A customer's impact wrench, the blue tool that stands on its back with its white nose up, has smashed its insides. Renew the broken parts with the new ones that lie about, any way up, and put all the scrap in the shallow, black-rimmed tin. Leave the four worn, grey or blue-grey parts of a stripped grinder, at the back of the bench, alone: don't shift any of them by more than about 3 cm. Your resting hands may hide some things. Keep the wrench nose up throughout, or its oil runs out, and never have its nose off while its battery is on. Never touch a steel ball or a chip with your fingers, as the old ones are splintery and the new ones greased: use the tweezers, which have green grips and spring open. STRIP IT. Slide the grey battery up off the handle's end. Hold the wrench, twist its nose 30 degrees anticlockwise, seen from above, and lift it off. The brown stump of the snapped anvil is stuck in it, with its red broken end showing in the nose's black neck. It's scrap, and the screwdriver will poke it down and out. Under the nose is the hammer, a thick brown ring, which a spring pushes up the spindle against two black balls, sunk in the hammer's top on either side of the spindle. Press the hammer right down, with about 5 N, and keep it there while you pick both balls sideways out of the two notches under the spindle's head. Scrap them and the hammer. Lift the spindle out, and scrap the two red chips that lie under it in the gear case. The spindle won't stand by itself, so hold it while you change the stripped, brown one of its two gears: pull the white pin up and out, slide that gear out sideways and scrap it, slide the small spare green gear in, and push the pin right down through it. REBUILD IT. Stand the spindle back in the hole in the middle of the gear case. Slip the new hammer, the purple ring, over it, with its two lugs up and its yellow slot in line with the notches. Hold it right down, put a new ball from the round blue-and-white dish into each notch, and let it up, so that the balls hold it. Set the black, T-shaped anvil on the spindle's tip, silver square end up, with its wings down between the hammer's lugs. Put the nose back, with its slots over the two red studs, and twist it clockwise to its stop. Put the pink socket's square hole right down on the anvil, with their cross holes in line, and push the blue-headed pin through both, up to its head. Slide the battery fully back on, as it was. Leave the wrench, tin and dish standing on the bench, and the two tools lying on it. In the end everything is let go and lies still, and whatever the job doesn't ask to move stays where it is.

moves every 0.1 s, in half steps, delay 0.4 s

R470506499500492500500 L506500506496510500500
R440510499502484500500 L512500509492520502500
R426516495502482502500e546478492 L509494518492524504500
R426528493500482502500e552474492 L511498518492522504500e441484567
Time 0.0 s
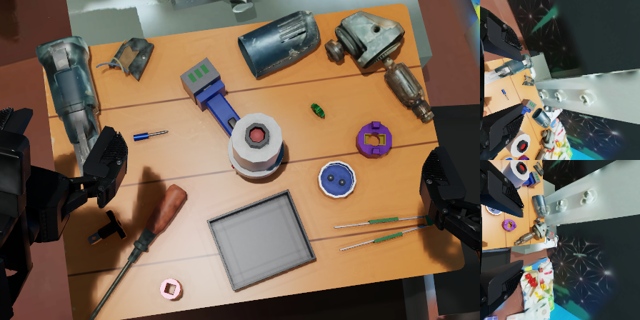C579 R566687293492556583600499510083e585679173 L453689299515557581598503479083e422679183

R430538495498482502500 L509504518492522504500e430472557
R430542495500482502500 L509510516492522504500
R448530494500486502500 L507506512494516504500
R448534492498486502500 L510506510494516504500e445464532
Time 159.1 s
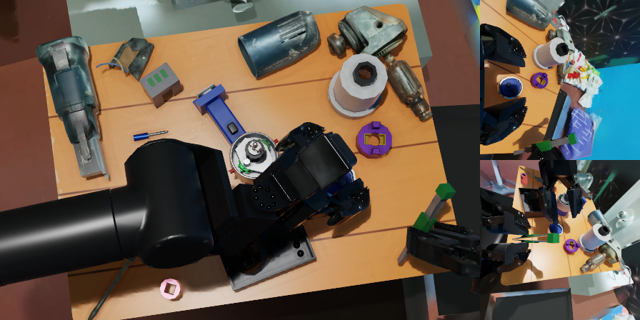C579 R560730269450577538586546520015e635624197 L538737295558568545560501420063e423667246

R514494495526476497490 L523528511510468492500
R508498494514486499490 L516516507506480494500
R512496495516484499490 L506508502502494498500
R512490495524476497490
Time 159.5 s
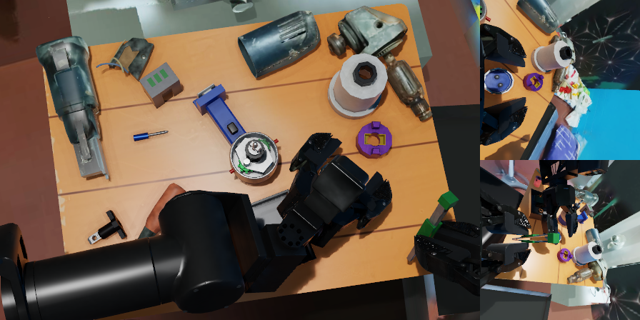C579 R561727268442570543580538546015e636617198 L543742298550559563578500438063e432676237

R518494493528474497490 L500498504
R516494493528476499490 L500496504
R512500495516486499490 L500496502
R512500497512488497490
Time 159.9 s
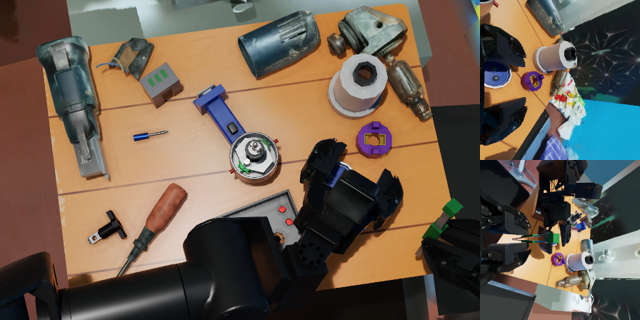C579 R563725268437564544573529562015e636616198 L545745298544556570585500447063e439680232

R510496498518484499490
R510498500518484499490
R510506496520482499490
R510506500524478499490
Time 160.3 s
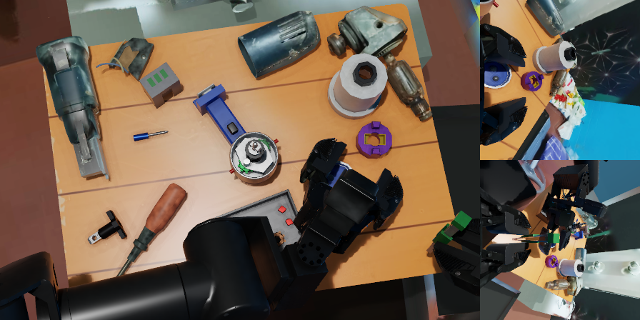C579 R566724267431558544563517576015e636618197 L545745298544556570585500447063e439680232

R510506504518486497490
R508502510508496498490
R502496506
R500496504
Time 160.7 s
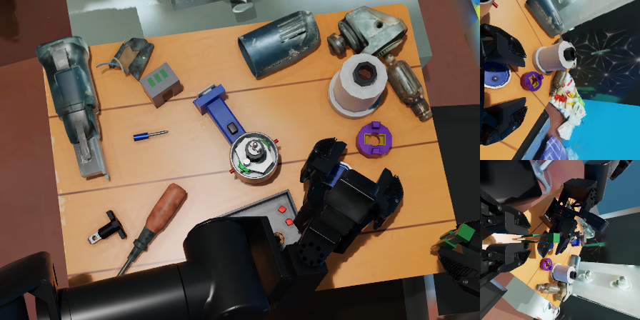C579 R567725265425552542552505585015e636622195 L545745299544555570585500447063e439680232

R500496502
hold
hold
hold
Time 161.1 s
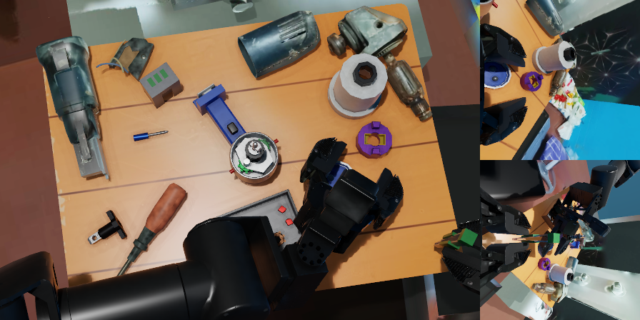C579 R568725266424551542548500588015e635625194 L545745299544555571585500447063e439680232

hold
L509512514
L515520525
L513516523
L511514520
L511514518
L511512516
L509508514
L506506508
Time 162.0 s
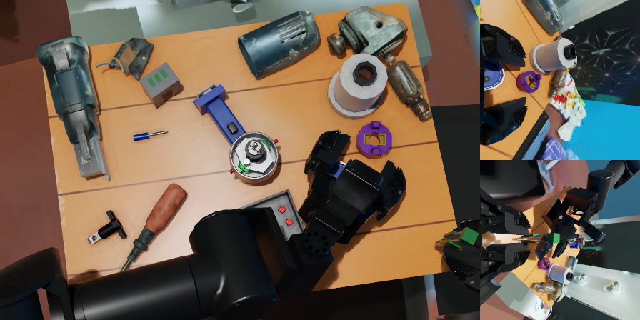C579 R568725266424550542548500588015e635625194 L547747302544555571585500447063e442680233

L506504508
L506506508
L508506510
L506506510
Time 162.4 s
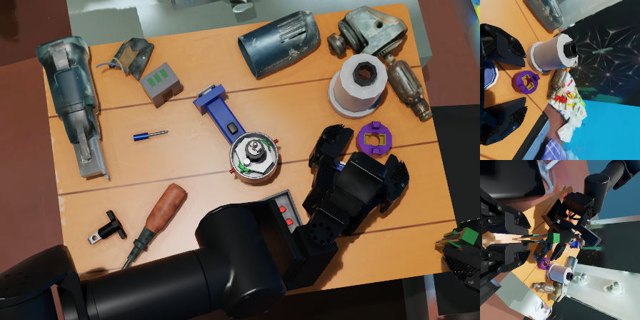C579 R568725266424550542548500588015e635625194 L549750305544556571585500447063e446680234

L506502506500500500473
L502500504500498500473e502496510
L502500500500500500478
L502502498500502500487
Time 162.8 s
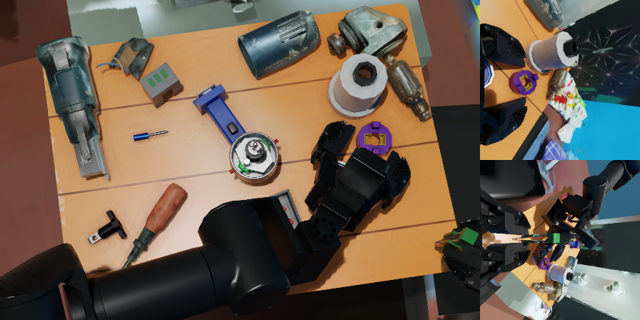C579 R568725266424550542548500588015e635625194 L550752307544556570585500447063e448680234

L502502498498500500487
L502502498498500500487
L500502498
hold
